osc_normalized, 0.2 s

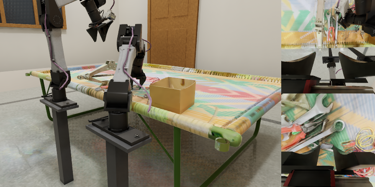R 425 142 25, 23 45 -86, 89 -46 -1, 49. L 273 271 300, 46 -2 -89, -2 -100 1, 87. Camera -369 -711 283, 68 69 -25, 71 -70 0

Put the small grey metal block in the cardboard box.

[-0.043, -0.198, 0.258, -0.001, -0.011, -0.138, 0.87, 0.000, 0.000, 0.000, 0.000, 0.000, 0.000, -1.00]
